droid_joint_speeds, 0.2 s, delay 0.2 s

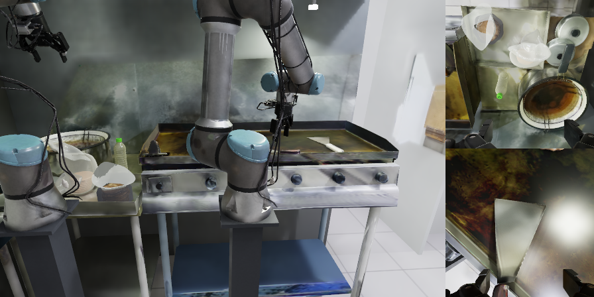R joints 46 -83 122 -131 -88 93, 433 -522 91, 5 1 -100, 68 -73 3, 87. L joints 73 -126 112 -102 -81 -16, 373 372 428, 47 2 -88, -2 100 1, 87. Camera -678 -193 465, 94 -6 -35, -6 -100 0

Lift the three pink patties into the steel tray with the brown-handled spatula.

[0.02, -0.04, 0.04, -0.01, 0.00, 0.16, 0.00, 0.00, 0.00, 0.00, 0.00, 0.00, 0.00, 0.01]
